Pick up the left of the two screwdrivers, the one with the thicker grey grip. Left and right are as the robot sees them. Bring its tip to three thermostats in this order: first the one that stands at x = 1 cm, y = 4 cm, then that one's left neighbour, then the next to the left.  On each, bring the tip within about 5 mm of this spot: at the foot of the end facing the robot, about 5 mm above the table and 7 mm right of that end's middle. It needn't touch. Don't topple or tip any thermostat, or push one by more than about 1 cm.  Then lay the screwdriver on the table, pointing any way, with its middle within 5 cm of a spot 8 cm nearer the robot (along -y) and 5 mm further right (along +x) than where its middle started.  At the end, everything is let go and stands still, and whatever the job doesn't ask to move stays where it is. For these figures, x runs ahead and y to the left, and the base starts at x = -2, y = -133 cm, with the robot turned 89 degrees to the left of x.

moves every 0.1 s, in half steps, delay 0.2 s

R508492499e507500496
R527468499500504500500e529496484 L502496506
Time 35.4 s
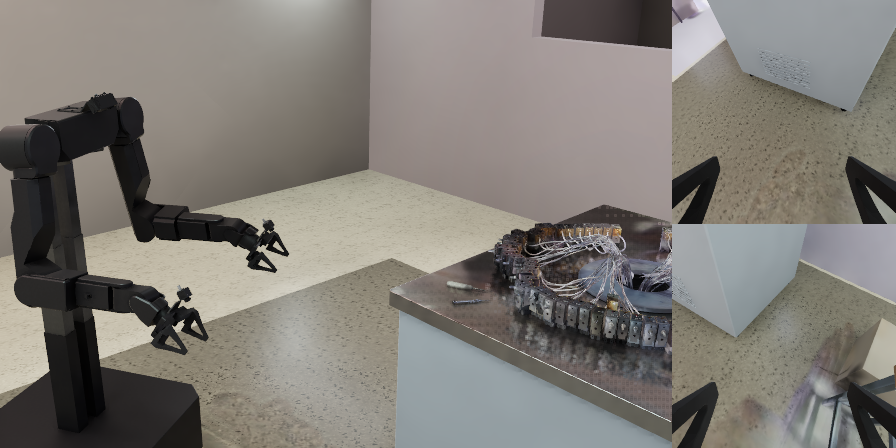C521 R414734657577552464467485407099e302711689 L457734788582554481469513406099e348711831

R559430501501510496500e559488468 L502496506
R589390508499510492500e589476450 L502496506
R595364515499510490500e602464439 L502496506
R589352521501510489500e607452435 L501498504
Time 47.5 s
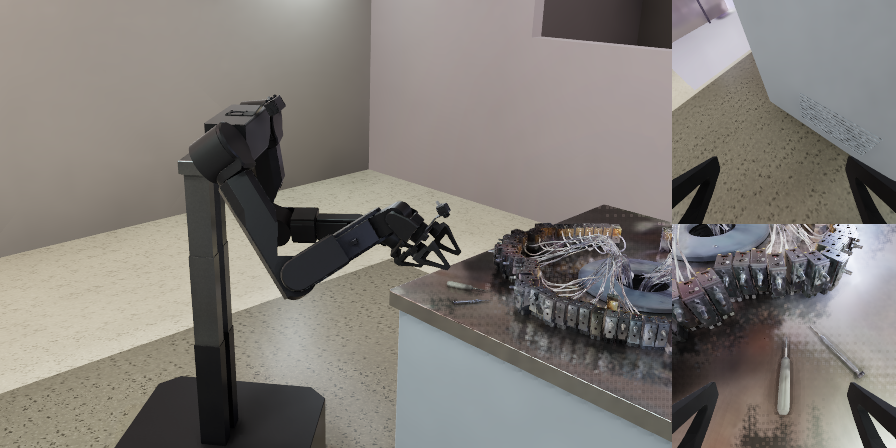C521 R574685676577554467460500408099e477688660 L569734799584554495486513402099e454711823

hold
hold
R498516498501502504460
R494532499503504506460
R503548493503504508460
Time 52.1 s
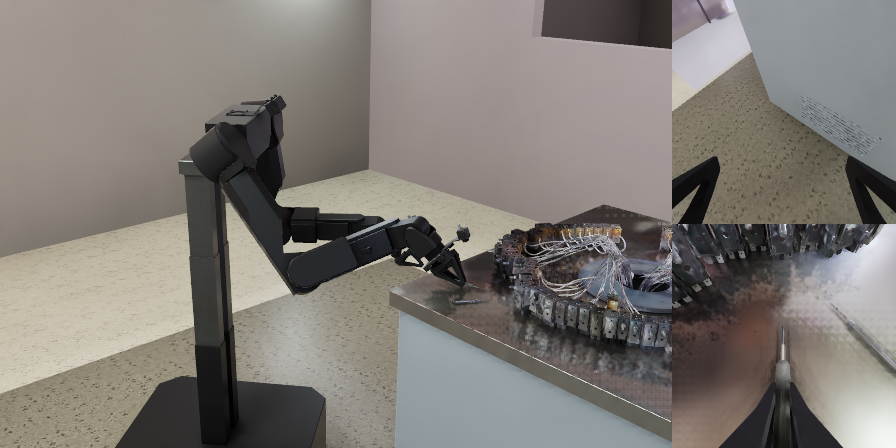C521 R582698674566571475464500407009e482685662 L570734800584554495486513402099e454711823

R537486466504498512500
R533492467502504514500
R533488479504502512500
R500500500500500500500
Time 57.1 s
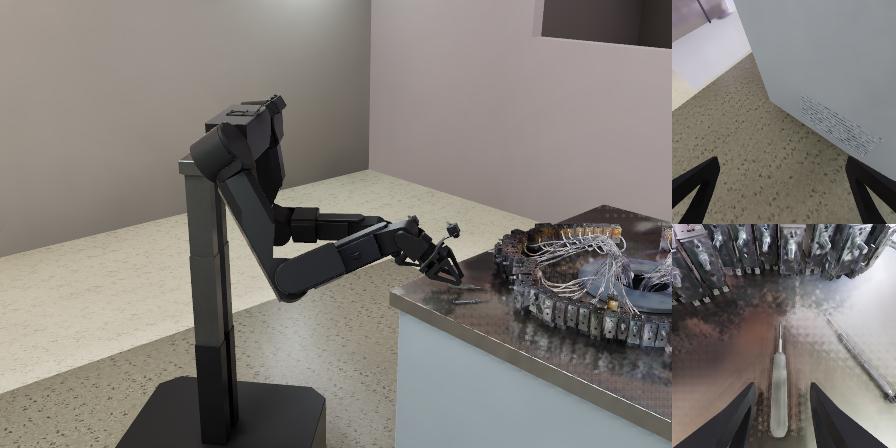C521 R579698673577560478473498404041e474688657 L570734800584554495486513402099e454711823

R522498499
R518500501
R514496500
R512490502
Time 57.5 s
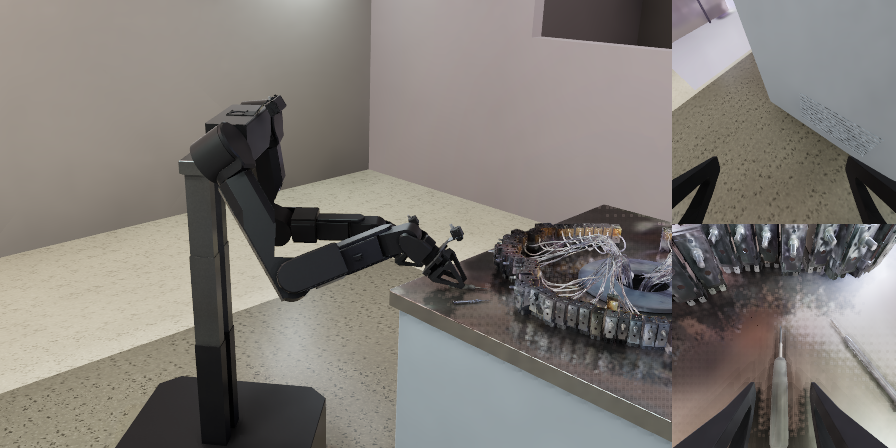C521 R580700673576561478474498404041e475688658 L570734800584554495486513402099e454711823

R510488502
R510488502
R508492501
R504498499
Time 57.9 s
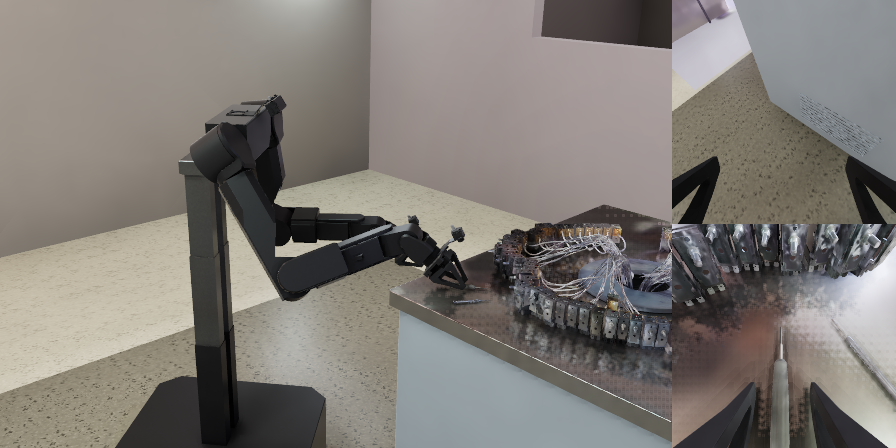C521 R581699673577560478474499404041e475688658 L570734800584554495486513402099e454711823

hold
hold
hold
hold
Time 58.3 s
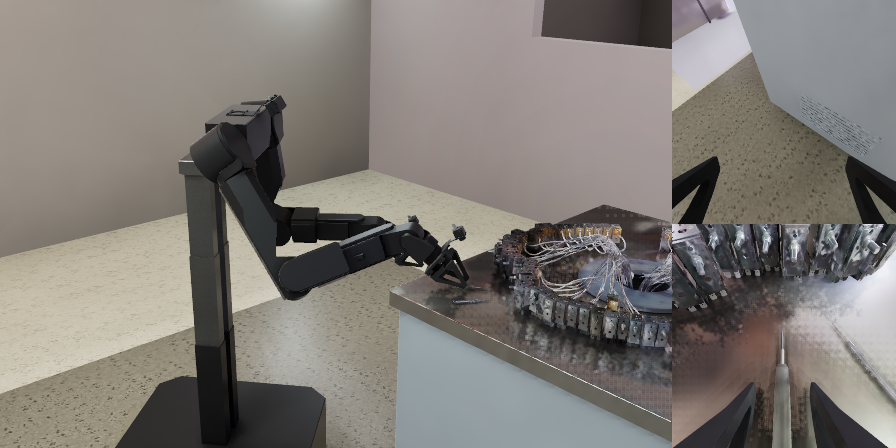C521 R582698673577560479473500404041e476688658 L570734800584554495486513402099e454711823

hold
R500506500
R500512500
R498518500
R496518501
R494522501501498504488
R494524501501498504488
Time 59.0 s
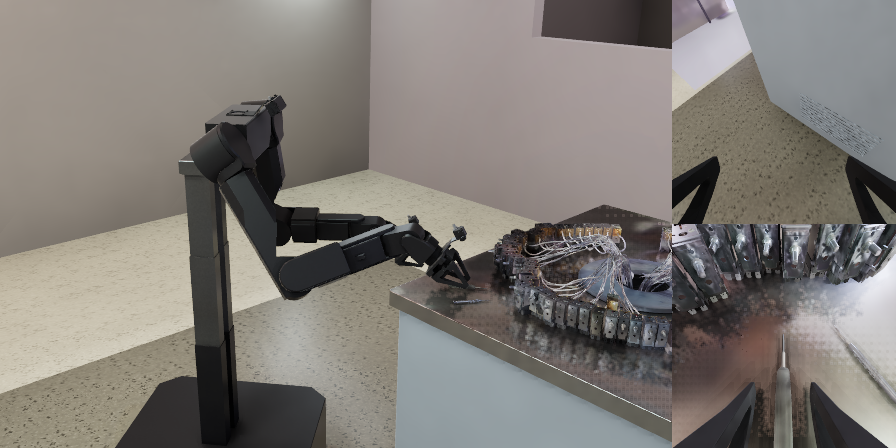C521 R583699673578559479473500404041e476688659 L570734800584554495486513402099e454711823

R493522497498500502493
R491520497498502502493
R490520499501500504493
R490520501
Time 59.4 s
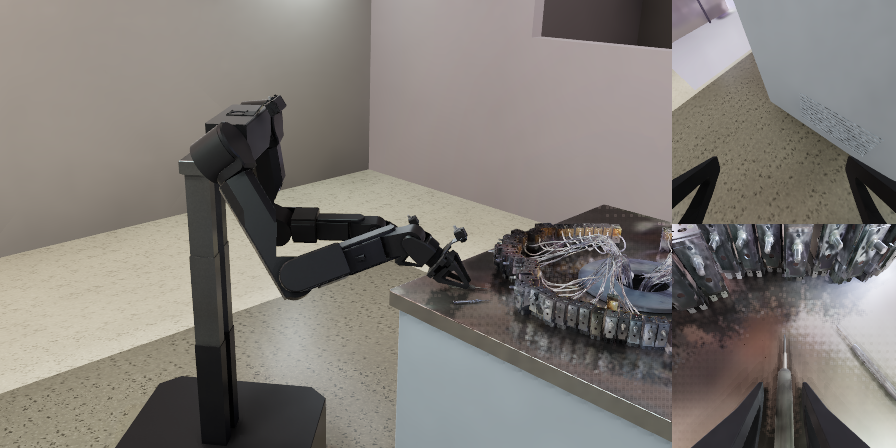C521 R583700673578559479474500403026e476688659 L570734800584554495486513402099e454711823

R490518499
R490518499
R494514499
R496506499498500500478
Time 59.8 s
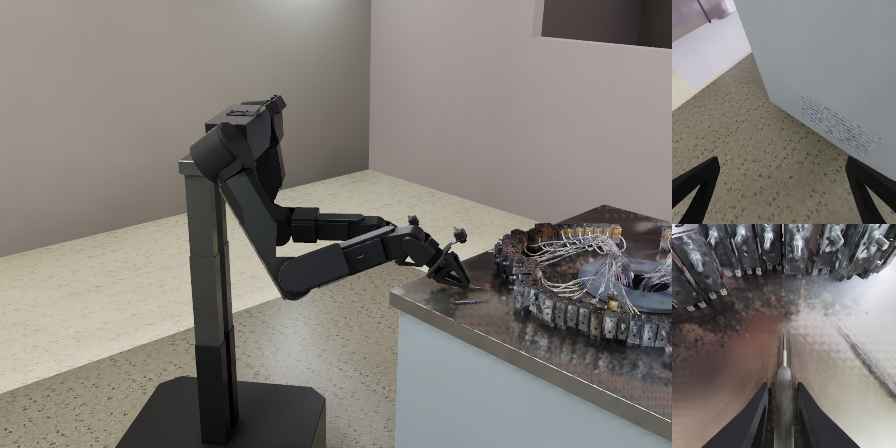C521 R582701673577560479474500403022e475688659 L570734800584554495486513402099e454711823

R496508499498500500478
R496508501500500502488
R496506501500500502488
R498506500500500502488
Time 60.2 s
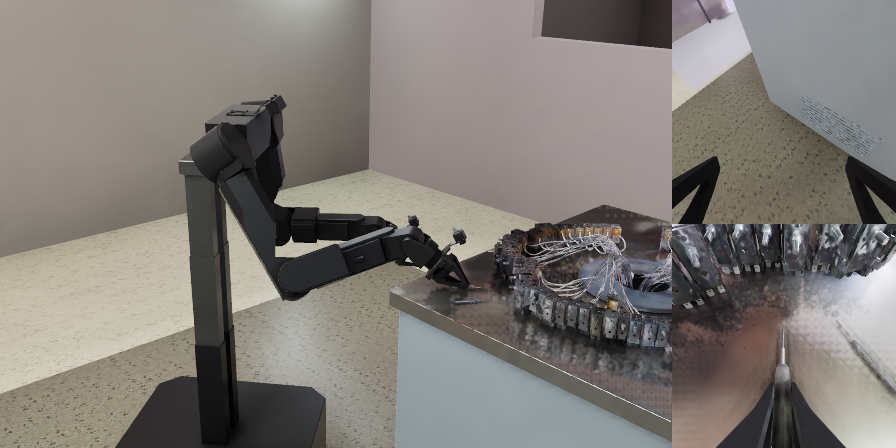C521 R582701673577560479474500403012e475688659 L570734800584554495486513402099e454711823

R498506502
R498506500
R498506500
R498506500
R498506500
R498506500
R498506500
R498506500
R498498500
R498490500
R503470493501504506490
R510454488504508512490
R535448475504510516490
R553446464502510514490
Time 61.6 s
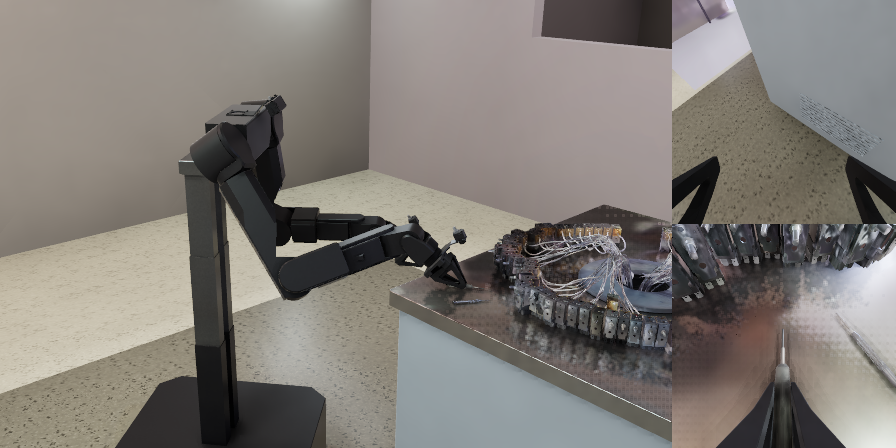C521 R581700672569569479471501404012e479685658 L570734800584554495486513402099e454711823

R548452469501508504490
R543470490503502506490
R539488502506498511490
R544480497503500510490
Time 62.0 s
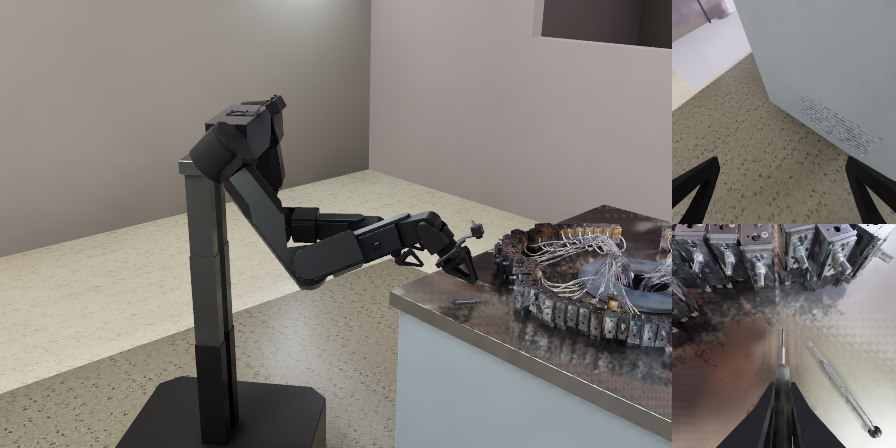C521 R586696667563575478467500406012e485678658 L570734800584554495486513402099e454711823

R536466499
R531474502
R527484506500498498490
R529482506
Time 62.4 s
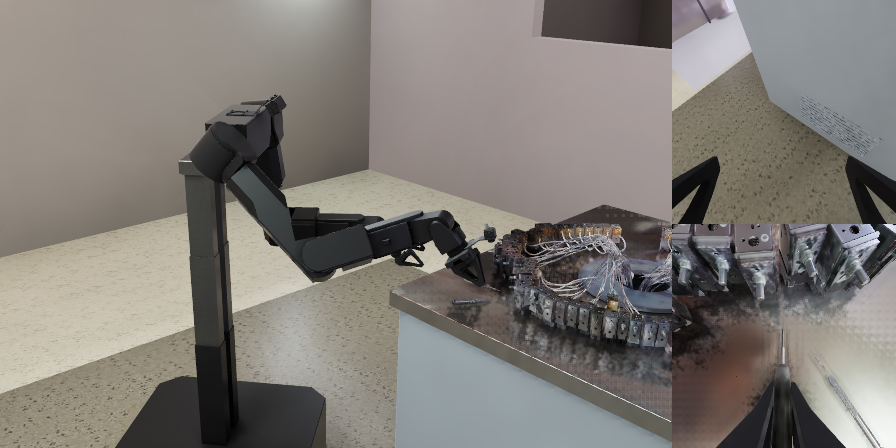C521 R590698665557579479466499406012e490675659 L570734800584554495486513402099e454711823

R529470506
R527472504
R529476506
R525474504
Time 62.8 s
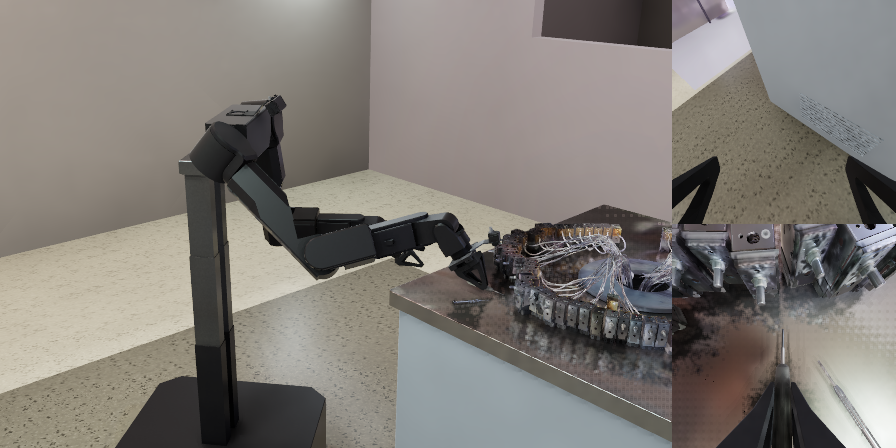C521 R592698665557580479466499406012e491674660 L570734800584554495486513402099e454711823

R523470507
R521472505
R519472507
R517472508
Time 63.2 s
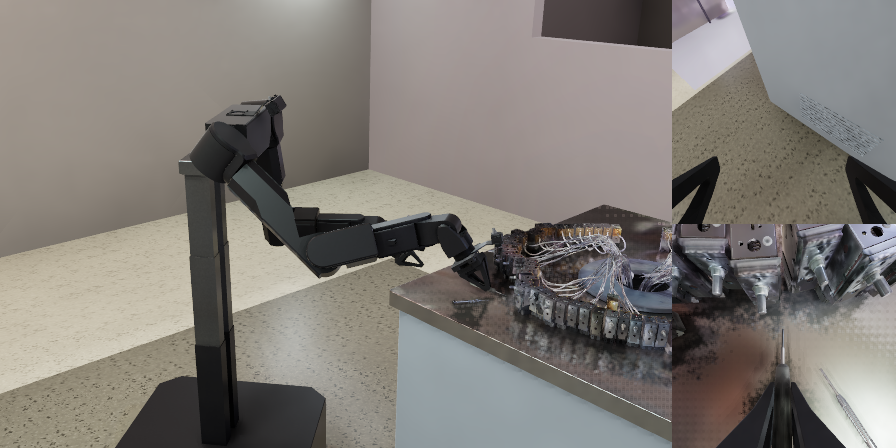C521 R594699665556580479466499406012e492673661 L570734800584554495486513402099e454711823

R517472508
R517470508
R517472508
R513476506
R507488503
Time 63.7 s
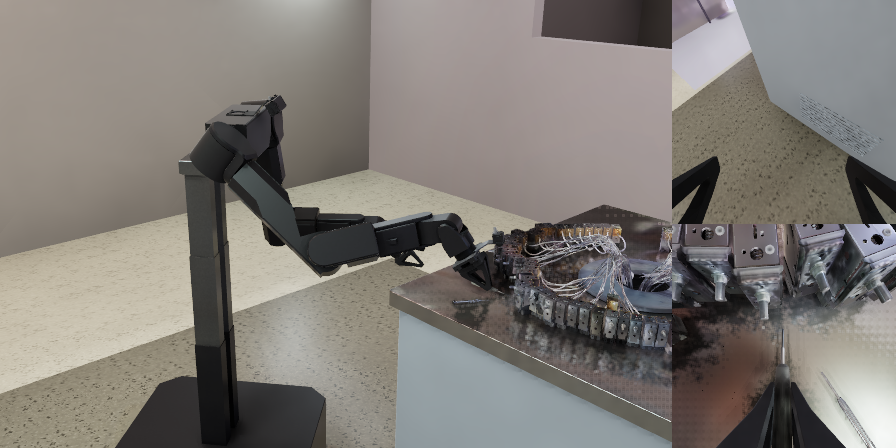C521 R595697665558579479466500406012e493672661 L570734800584554495486513402099e454711823

R502496502
hold
hold
hold
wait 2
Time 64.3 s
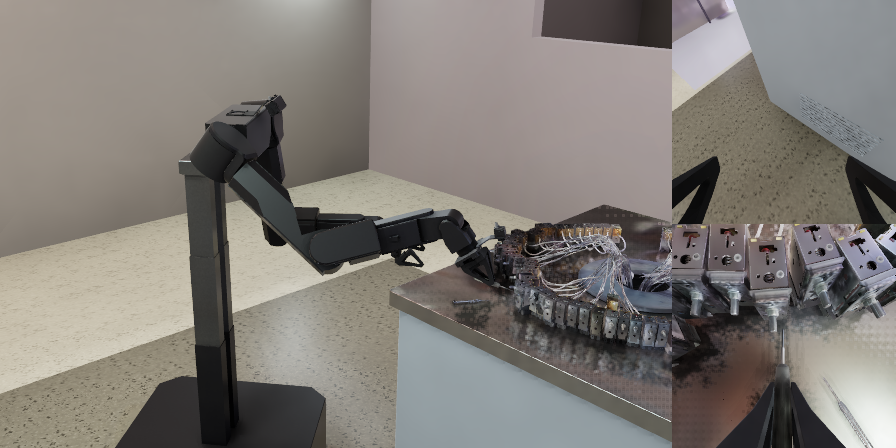C521 R596695666558578479467500406012e494671661 L570734800584554495486513402099e454711823

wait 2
R504508499
R508514499
R506514497
R505512495
R509510493
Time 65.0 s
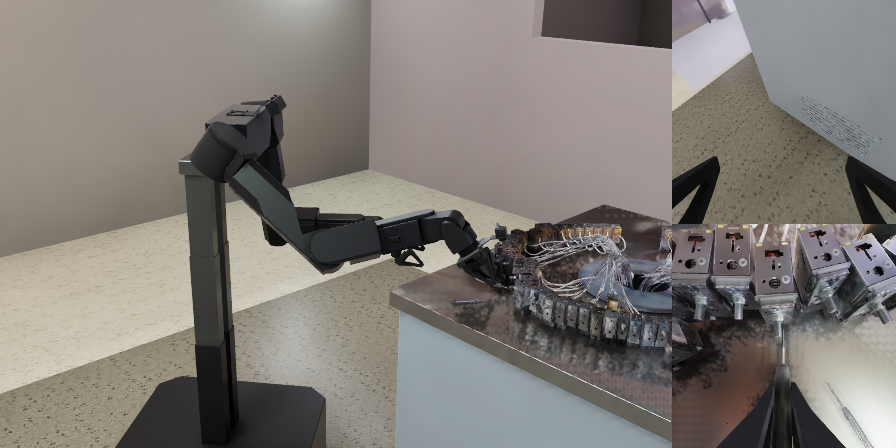C521 R598696666559578479467500406012e495671662 L570734800584554495486513402099e454711823

R507510495
R507510495
R509510493
R507506493
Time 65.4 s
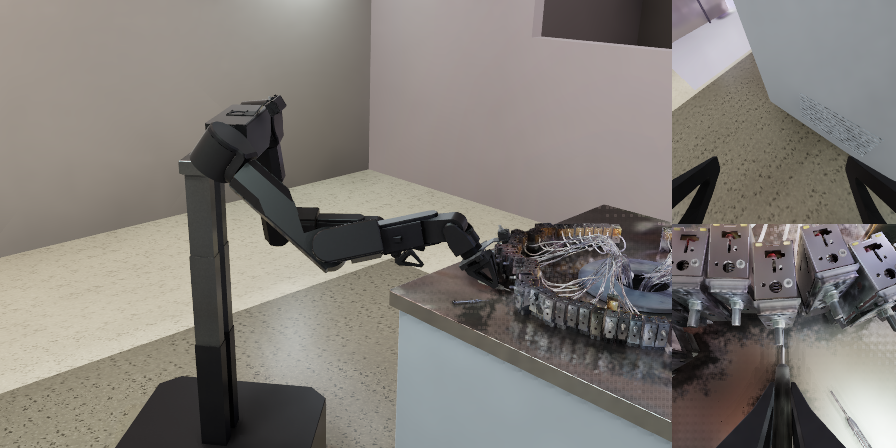C521 R599698666559578479467500405012e496670663 L570734800584554495486513402099e454711823

R505504493
R501504494
R499504496
R499502494
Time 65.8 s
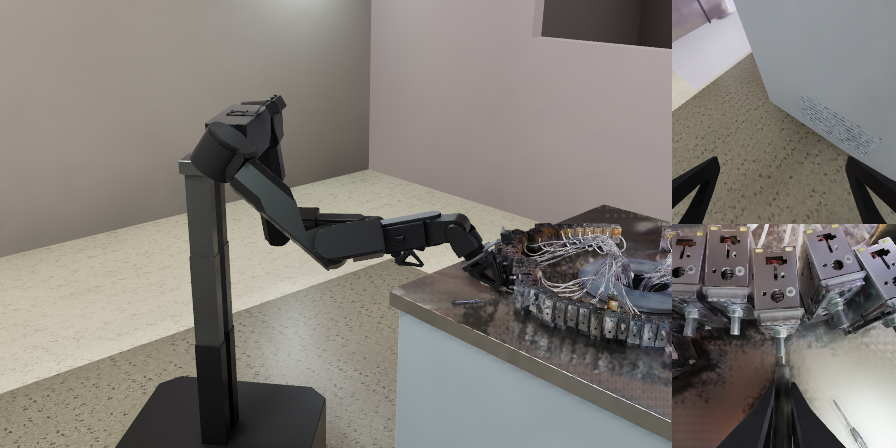C521 R601698665559578479467499405012e497669664 L570734800584554495486513402099e454711823

R499502496
R499502496
hold
hold
hold
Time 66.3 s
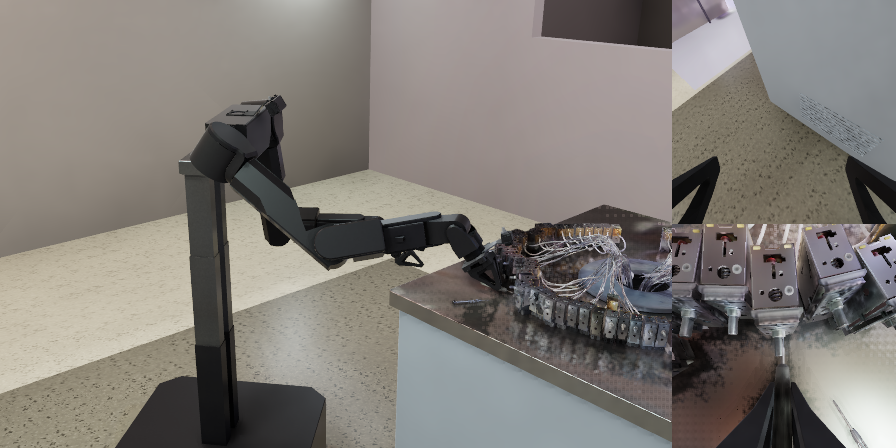C521 R600699665558579479467499406012e497669664 L570734800584554495486513402099e454711823

R498506498502502502490
R494510499503502504490
R490508501
R486506504
R481502509
R476500514
R479502523500502498490
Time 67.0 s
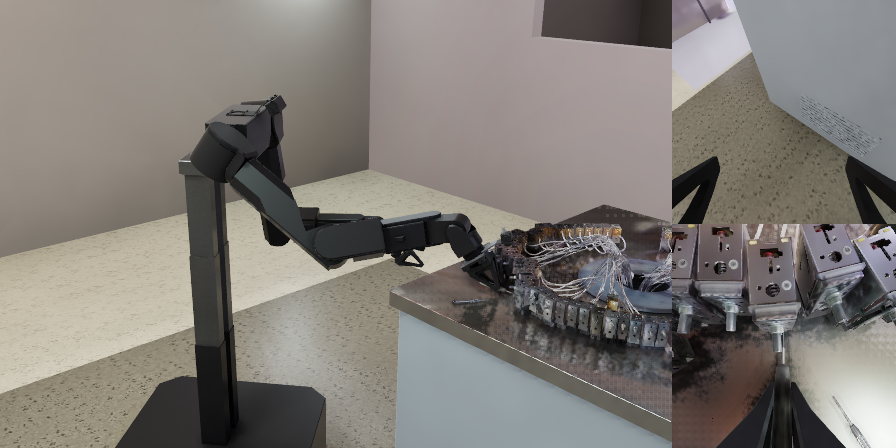C521 R599698666557579480466501406012e496669664 L570734800584554495486513402099e454711823

R484502529
R497506533
R506508538
R517512530
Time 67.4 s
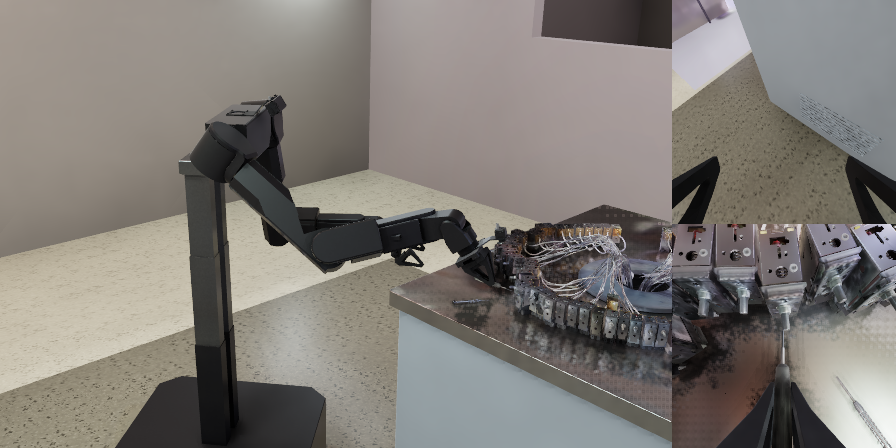C521 R597696669558579479464502407012e496671665 L570734800584554495486513402099e454711823

R522512513
R523506494
R521502491
R513506494
